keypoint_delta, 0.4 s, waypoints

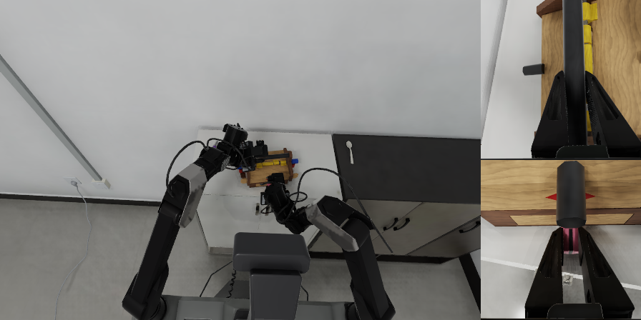R 113 906 486, -15 54 83, 99 7 13, 15. L 77 810 559, 70 61 37, 11 41 -90, 17. Camera 927, 0 83 56, 100 0 0

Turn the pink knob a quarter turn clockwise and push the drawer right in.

R502500500481498497513502501 L500507498501512478497496518
